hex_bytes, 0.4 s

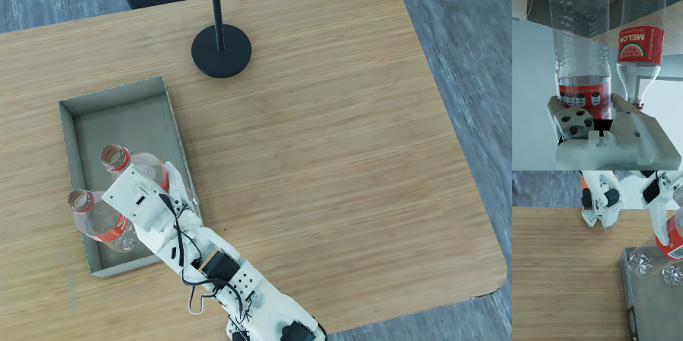R -141 587 164, -72 33 62, -63 8 -77, 60. Camera 810, 1 95 32, 100 -1 0

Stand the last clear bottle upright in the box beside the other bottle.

8038537F57976DA8D986D
